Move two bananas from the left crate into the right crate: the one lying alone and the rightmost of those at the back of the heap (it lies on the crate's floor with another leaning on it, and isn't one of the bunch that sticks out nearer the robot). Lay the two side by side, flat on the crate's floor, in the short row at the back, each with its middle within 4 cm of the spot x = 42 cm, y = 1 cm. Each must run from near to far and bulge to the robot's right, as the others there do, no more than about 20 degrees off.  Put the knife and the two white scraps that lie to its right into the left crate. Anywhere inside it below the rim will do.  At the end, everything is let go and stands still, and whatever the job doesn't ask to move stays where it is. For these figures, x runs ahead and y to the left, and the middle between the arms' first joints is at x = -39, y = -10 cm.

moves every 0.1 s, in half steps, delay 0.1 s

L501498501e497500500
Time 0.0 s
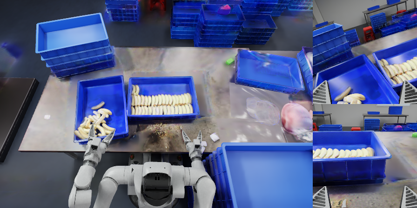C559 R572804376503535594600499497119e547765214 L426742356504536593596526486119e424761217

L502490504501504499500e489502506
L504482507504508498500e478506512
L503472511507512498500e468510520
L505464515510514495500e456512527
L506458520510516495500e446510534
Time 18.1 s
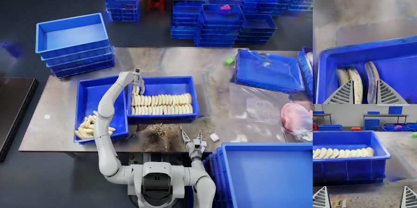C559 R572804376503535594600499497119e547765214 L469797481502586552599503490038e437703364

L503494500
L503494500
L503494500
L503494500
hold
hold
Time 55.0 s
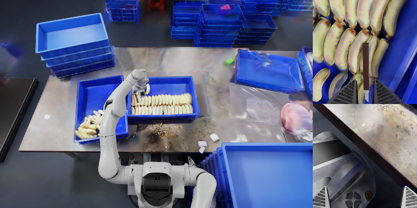C559 R555831321475579556572476566119e530730210 L464801458480594527406490466026e457695361

L497512497
L496510499499498504500e518510501
L496510499e524512501
L501510499
L501506499
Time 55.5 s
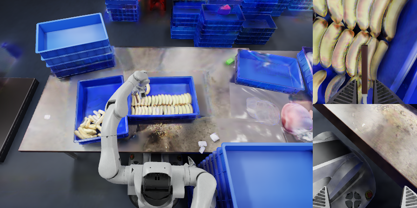C559 R555831321475579556572476566119e530730210 L464803457477594527407487465026e460697362

hold
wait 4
L499508501
L496516504
L495520506
L493520504
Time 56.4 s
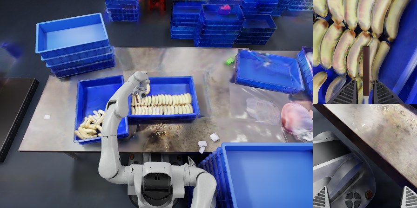C559 R555831321475579556572476566119e530730210 L464805458477594527407488465026e460698362

L494520503
L493518502
L493516502
L494512500
L494512500
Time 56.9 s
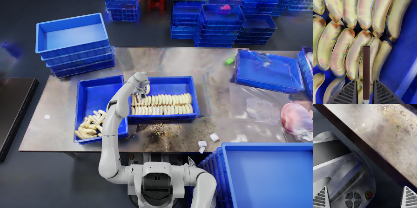C559 R555831321475579556572476566119e530730210 L463808459477594527407488465026e461700363

L493512502
L493512502
L496512502
L496512502
L493514502
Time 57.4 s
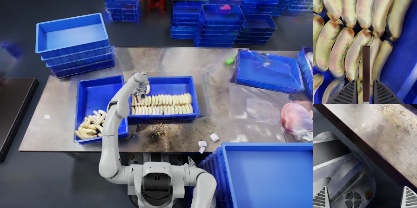C559 R555831321475579556572476566119e530730210 L463810459477594527407488465026e461702363

L493514502
L494514500
L494512500
L494510500
L493512502
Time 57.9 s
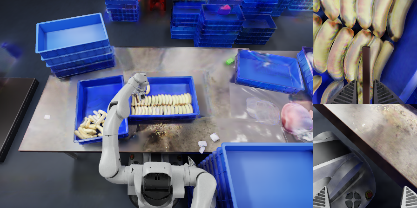C559 R555831321475579556572476566119e530730210 L462812460477594527407488465026e461703364

L494512500e510512501
L496508499499500501495
L504502498500502500495
L501500501500500500490
L499500501500500500490
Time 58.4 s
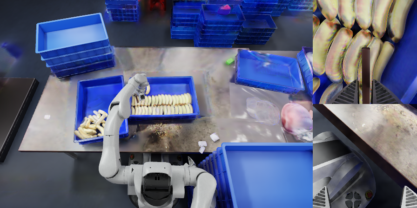C559 R555831321475579556572476566119e530730210 L462814460477594527407487465020e463705364

L497500500500500500491
L501504496499500501494
L499502499500500500495
L500502500500500500494
L500500500500500500505
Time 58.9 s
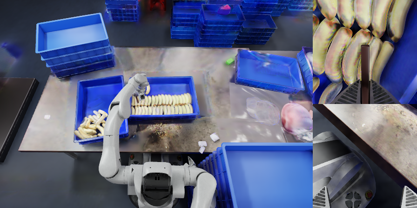C559 R555831321475579556572476566119e530730210 L462814460477594527407487465012e463705364

hold
hold
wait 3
L500476494499502499500
L501452487
L481426485500506492500
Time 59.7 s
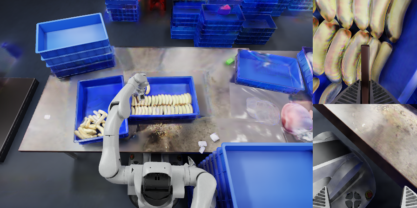C559 R555831321475579556572476566119e530730210 L461812459477594526407487466012e461703363

L458416486497512486500
L446422491498512487500
L454438493500508489500
L476466497500504494500
L489486500
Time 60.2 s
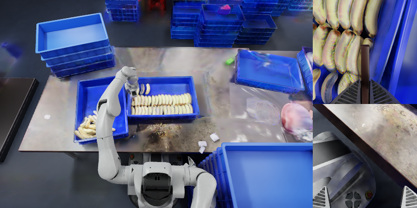C559 R555831321475579556572476566119e530730210 L454797455488596525404495474012e451691360

L497496503
L499498501
L499498501
hold
L499498501
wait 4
L483498498500502500500e489496498
L443500488499508499500e462488494
L397504464493512496500e427482487
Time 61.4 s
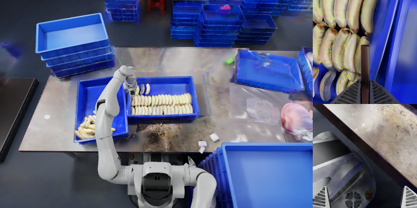C559 R555831321475579556572476566119e530730210 L450796455489596526403495476012e448690359

L369512432488514492500e404478479
L369518406484514488500e399480471
L396518398481510488500e413486471
L438512423485504489500e443494479
L476506464493500493500e474498490
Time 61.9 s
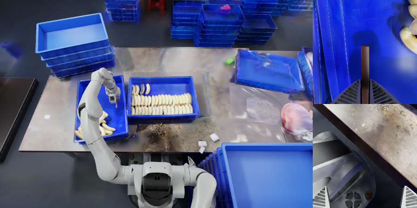C559 R555831321475579556572476566119e530730210 L423799437497599516401499487012e429686355

L495500490
hold
hold
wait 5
L500514500
L500526500
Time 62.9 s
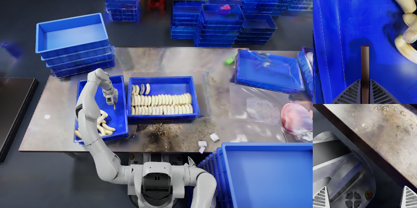C559 R555831321475579556572476566119e530730210 L421800435499599514401501487012e426686354

L500532500
L500532500
L499528501
L499530501
L501532501
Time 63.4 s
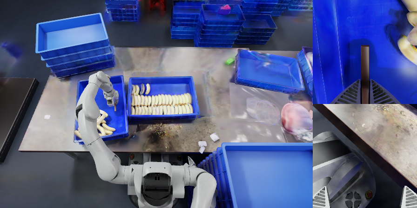C559 R555831321475579556572476566119e530730210 L421806435499599514401501487012e425688355

L501532501
L500532500
L499532501
L499532501
L500530500
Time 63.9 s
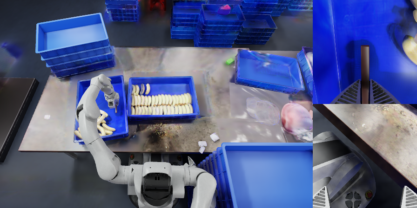C559 R555831321475579556572476566119e530730210 L421814435499599514401501487012e425691356

L500532500
L501532501
L499534501
L499530501
L500524500
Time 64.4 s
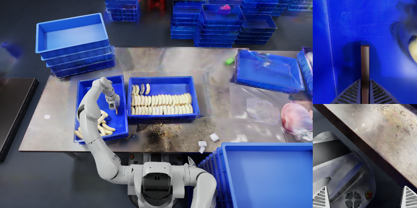C559 R555831321475579556572476566119e530730210 L421821435499599514401501487012e424694357

L501520501
L501520501
L499520501
L500512500501502501518
L500504500501502501518
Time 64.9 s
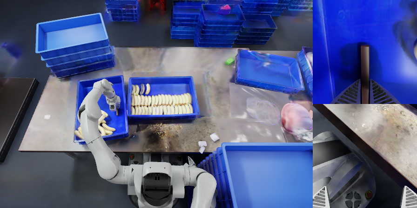C559 R555831321475579556572476566119e530730210 L421826435499599514401501487014e424697358

L499500501500500500513
L496496504
hold
hold
hold
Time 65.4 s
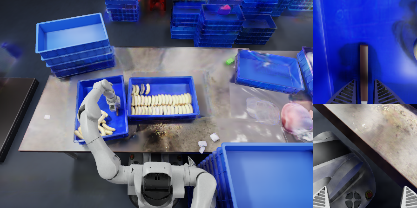C559 R555831321475579556572476566119e530730210 L421826435499599514401501487028e424696358

L501468501
L500436503
L499402504
L499388504
L521388495501500501540
L539394484501500501540
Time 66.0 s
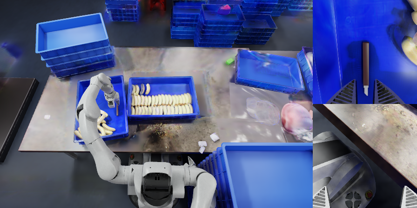C559 R555831321475579556572476566119e530730210 L422808434499599513401501487036e426689355

L563406474501502501540
L572416469503502500540
L578422469503502500531e507440454
L577422468503500503514e508446456
L567436472
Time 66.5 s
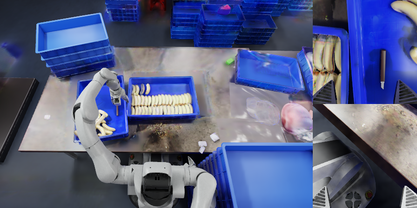C559 R555831321475579556572476566119e530730210 L438788426499599513401501487101e429675346

L553446478
L528466491
L507486498
L499496501
hold
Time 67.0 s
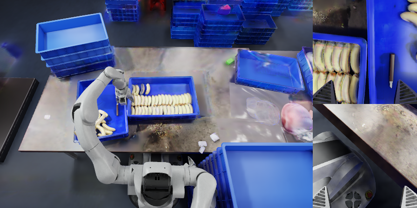C559 R555831321475579556572476566119e530730210 L447780422498599514401500487102e432669341

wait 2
L517504499500500494500e499502501
L571520498497500483500e502510510
L647540489493498466500e508520521
L716558474488496451500e513530534
L767558457482494440500e518540542
L801544441475488430500e524550550
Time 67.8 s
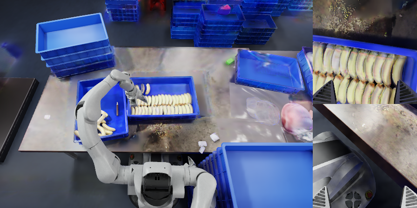C559 R555831321475579556572476566119e530730210 L482786420526596510405527485102e434672345

L817526429468478426500e526562554
L809508427461470425500e527570556
L786496430455460428500e527580556
L748494442448452435500e527588553
L706508449441448445500e529594549
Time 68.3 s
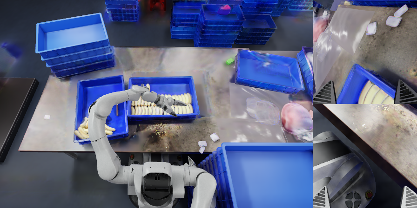C559 R555831321475579556572476566119e530730210 L560783406580560501449569449102e440687357

L660536455438444458500e530600544
L617568445435444475500e525602537
L578598428437450491500e522602529
L545618405441458502500e522600523
L521624383444464510500e520598516
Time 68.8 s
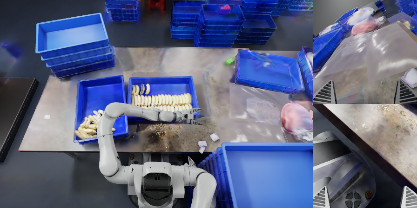C559 R555831321475579556572476566119e530730210 L594791395589541520503539408102e446709366

L504616364451474517500e517592511
L489602356460484520500e514582505
L481582362465492520500e511572502
L479560379474496516500e508558500
L481542409482500513500e507544498
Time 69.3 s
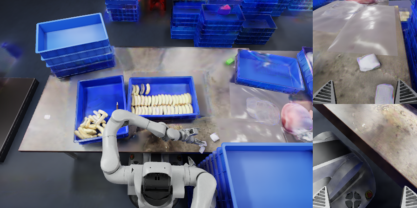C559 R555831321475579556572476566119e530730210 L593814365578560518519506402102e449728368

L488524442490502507500e504528498
L495510476e501514499
L500502492
hold
hold
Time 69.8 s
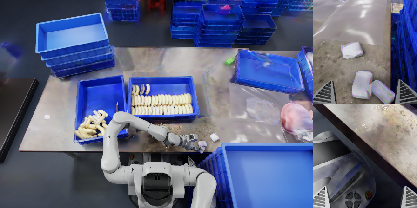C559 R555831321475579556572476566119e530730210 L591818356575564514518501402102e452732368

hold
L506510500497500503500e514498500
L521528503496500510500e548482498
L537546510496502519500e587464491
L553546514498502523500e614448480
L557538515499500524500e621446467
L551522512502500518500e606452462
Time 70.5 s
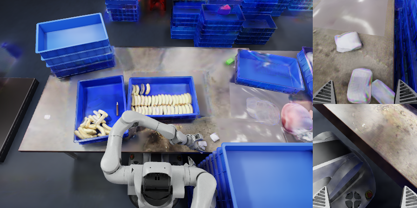C559 R555831321475579556572476566119e530730210 L598828357566575511518498402102e466727366

L537510507503500511500e568468471
L517500505e531484485
L506498503
L499498504
L499500504
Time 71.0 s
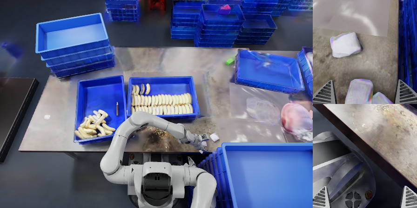C559 R555831321475579556572476566119e530730210 L604830357560579512518501402102e479721361

L499500504
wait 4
L501502501
L501506501
L501508501
L503508500
L503508497
L503508497e497520503
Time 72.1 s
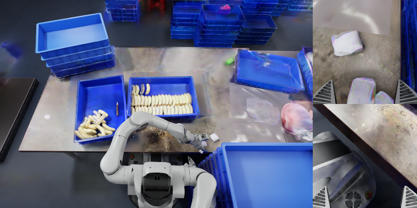C559 R555831321475579556572476566119e530730210 L603831358560579512519501402102e479721361

L503508497e494522503
L499512499
L500510500
L501510501
L501508501
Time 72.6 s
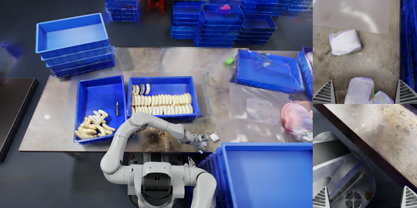C559 R555831321475579556572476566119e530730210 L604832358560579512518501402103e479724361

L500500500
L500500500
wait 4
L500500500
L500496500
L500498500499500501495
L500498500500500500495
L500498500500500500494
L501498499500500500494
L500498500500500500494
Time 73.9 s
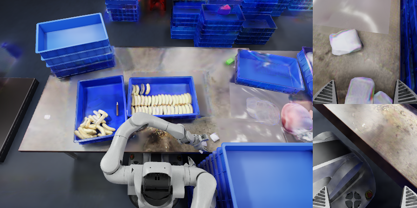C559 R555831321475579556572476566119e530730210 L604832358560579512518500402096e479724361

L500498500500500500494
L500500500500500500494
L500500500500500500494
L500500500500500500494
L500500500500500500494
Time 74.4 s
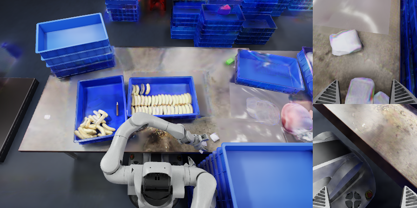C559 R555831321475579556572476566119e530730210 L604832358560579512518500402085e479724361

L500500500500500500494
L500500500500500500494
L500500500500500500494
L499500499500500500494
L499500499500500500494
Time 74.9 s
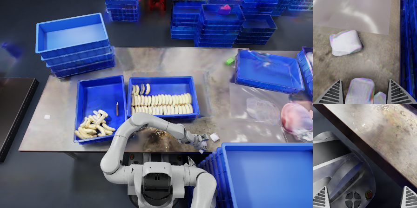C559 R555831321475579556572476566119e530730210 L604832358560579512519500402073e479724361

L500500500500500500494
L500502500500500500494
L500502500500500500494
L500502500500500500494
L500502500500500500494
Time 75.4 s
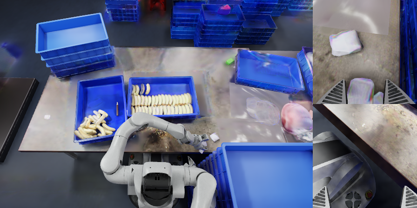C559 R555831321475579556572476566119e530730210 L604832358560579512518500402063e479724361

L500502500500500500494
L499500501500500500494
L499500501500500500494
L500502500500500500494
L499502499500500500494
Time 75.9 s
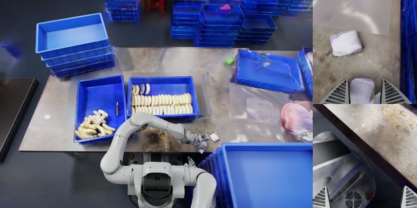C559 R555831321475579556572476566119e530730210 L604832358560579512519500402052e479724361

L499500499500502500494
L499502499500502500494
L500502497500500500494
L500502497500500500494
L499502499500500500494
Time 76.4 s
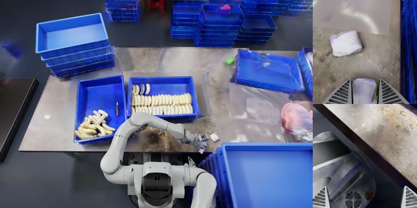C559 R555831321475579556572476566119e530730210 L604832358561579512518501402042e479724362

L500502500500500500494
L500500500500500500494
L499500499499500501494
L499502499499500501494
L499502499500500500494
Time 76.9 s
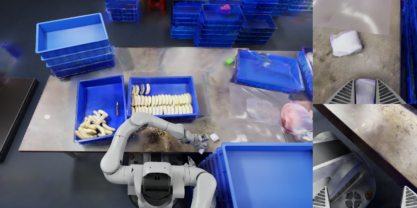C559 R555831321475579556572476566119e530730210 L604832358561579512519501402031e479724362

L500502497500500500494
L500500497500500500494
L500500497500500500495
L500500497500500500507
hold
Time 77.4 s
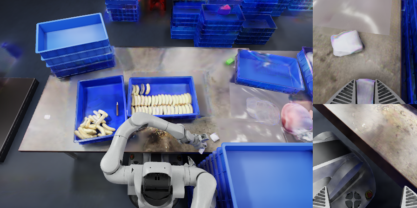C559 R555831321475579556572476566119e530730210 L604832358560579512519501402029e478723362

hold
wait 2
L496470502
L490438505
L467416529
L444414546
